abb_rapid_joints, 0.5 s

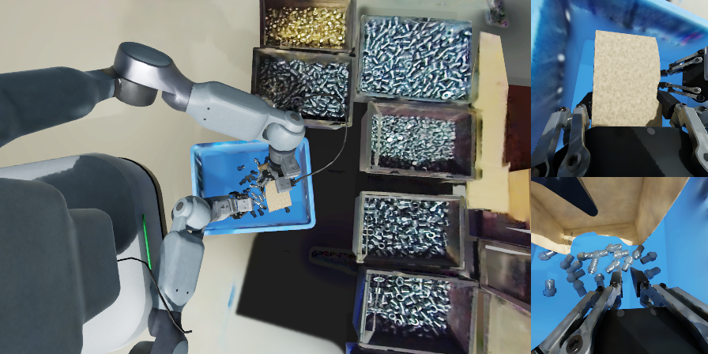R joints -47 83 -49 71 71 -2 61, 355 57 17, 54 0 -84, -1 -100 0, 17. L joints 28 -64 23 -58 8 19 69, 435 89 87, -16 -44 -88, -97 -7 21, 79. Camera 400 56 1058, 2 8 -100, 98 -18 0
T_ROB_R: MoveAbsJ [-46.8,82.7,-48.6,71.1,70.5,-1.8,60.8], vmax, fine, tool0;
T_ROB_R: g_MoveTo 16.9;
T_ROB_L: MoveAbsJ [27.8,-64.3,23.1,-57.8,8.1,19.1,69.0], vmax, fine, tool0;
T_ROB_L: g_MoveTo 79.1;

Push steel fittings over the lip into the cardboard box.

T_ROB_R: MoveAbsJ [-45.3,84.8,-51.4,65.8,64.8,3.3,57.4], vmax, fine, tool0;
T_ROB_R: g_MoveTo 18.8;
T_ROB_L: MoveAbsJ [27.9,-64.4,23.3,-57.7,8.3,19.2,68.8], vmax, fine, tool0;
T_ROB_L: g_MoveTo 75.8;
